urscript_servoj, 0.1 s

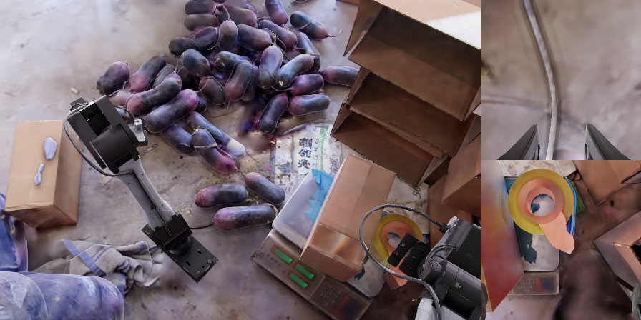R joints 8 75 86 -78 1 3, 275 -216 360, 39 3 -92, 8 -100 0, 97. L joints 80 121 71 -43 11 109, 93 584 57, 18 -9 -98, -48 -88 -1, 33. Camera -92 -48 1213, 32 28 -91, 66 -75 0
servoj([0.1398, 1.3144, 1.5080, -1.3587, 0.0231, 0.0489]) # right
rq_move(2) # right
servoj([1.3931, 2.1180, 1.2327, -0.7422, 0.1885, 1.8951]) # left
rq_move(170) # left

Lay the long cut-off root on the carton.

rq_move(0) # right
servoj([1.4039, 2.2273, 1.2636, -0.7086, 0.2471, 1.8732]) # left
rq_move(171) # left
